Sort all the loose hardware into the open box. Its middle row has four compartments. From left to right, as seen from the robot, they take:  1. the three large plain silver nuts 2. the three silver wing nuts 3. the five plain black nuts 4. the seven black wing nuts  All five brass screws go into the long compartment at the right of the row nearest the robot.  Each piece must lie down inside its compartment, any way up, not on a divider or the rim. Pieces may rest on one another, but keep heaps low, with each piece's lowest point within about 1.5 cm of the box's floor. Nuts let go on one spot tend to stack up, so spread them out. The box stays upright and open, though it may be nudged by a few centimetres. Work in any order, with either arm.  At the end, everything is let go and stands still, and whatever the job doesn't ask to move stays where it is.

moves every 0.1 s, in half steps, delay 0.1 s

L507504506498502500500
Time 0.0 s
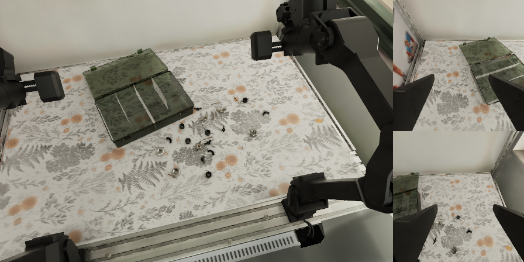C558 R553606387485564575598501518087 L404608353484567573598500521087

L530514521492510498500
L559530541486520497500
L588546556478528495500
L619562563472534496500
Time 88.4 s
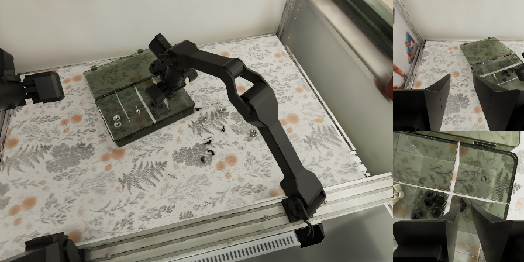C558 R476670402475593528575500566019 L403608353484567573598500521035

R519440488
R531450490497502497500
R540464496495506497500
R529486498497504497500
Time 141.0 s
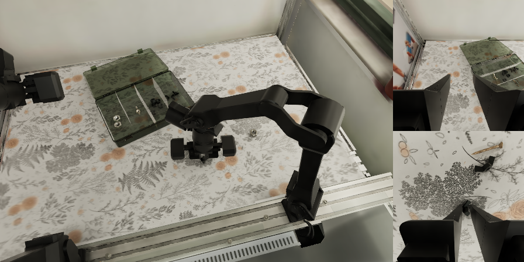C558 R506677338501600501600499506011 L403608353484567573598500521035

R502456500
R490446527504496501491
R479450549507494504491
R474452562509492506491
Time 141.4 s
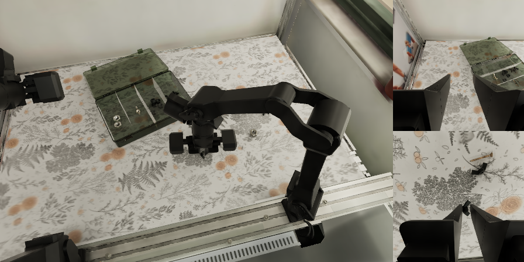C558 R504670341500600502600500507011 L403608353484567573598500521035

R476452562509492506491
R486472538505494503491
R496490511
hold
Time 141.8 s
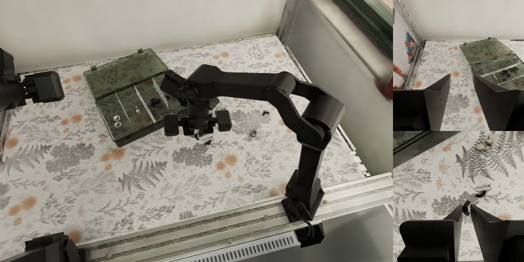C558 R501663350496600507599503512011 L403608353484567573598500521035

hold
hold
R494498507502500500491
R482494527503496503491
R464490552507492508491
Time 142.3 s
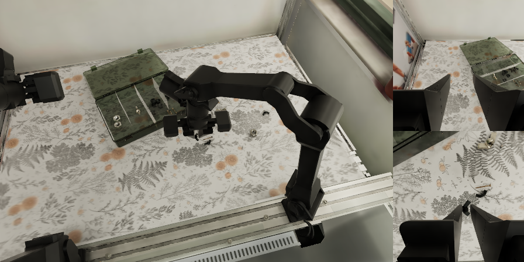C558 R500663351496600507599503512011 L403608353484567573598500521035

R451484577510490510491
R442484596514486511491
R441484612515484514491
R446486619516482512491
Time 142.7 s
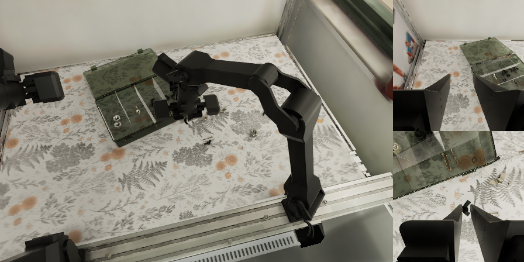C558 R491661367489599513598508520011 L403608353484567573598500521035

R451488622518484510491
R462490619521484509491
R473492607519486508491
R482496592517488506491
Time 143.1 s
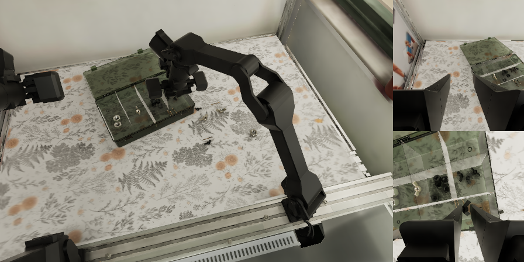C558 R482660391480595523594512532011 L403608353484567573598500521035

R487498569513492505491
R492498539508494502491
R497500516
R499498504
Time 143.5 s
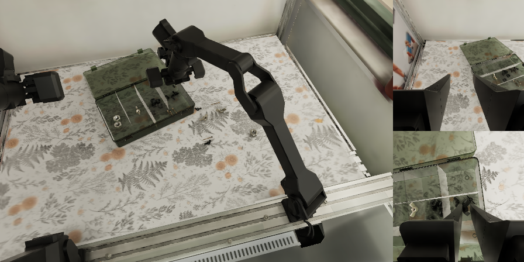C558 R480661403476593529592512538011 L403608353484567573598500521035

hold
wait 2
R500510500
R500522500
R498528500
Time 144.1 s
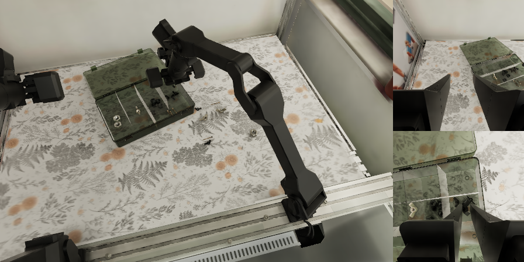C558 R480662403476593529592512538011 L403608353484567573598500521035

R496528501
R498530502
R500530500
R500524500
